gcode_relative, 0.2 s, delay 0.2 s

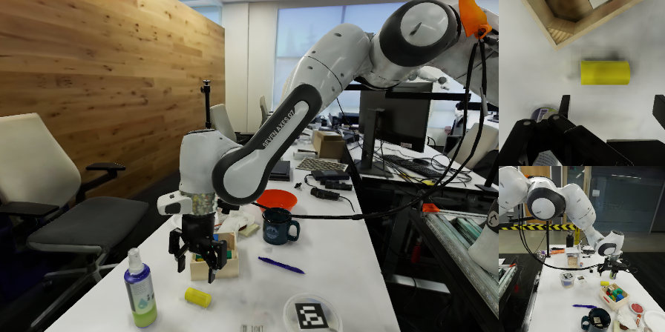R 690 165 81, 2 16 -99, -99 12 0, 82. Camera 451 578 523, 25 -91 -33, -96 -26 1

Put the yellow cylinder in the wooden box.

G91 G1 X-0.2 Y-0.6 Z-20.0 A0.0 B0.0 C0.0 S82.0
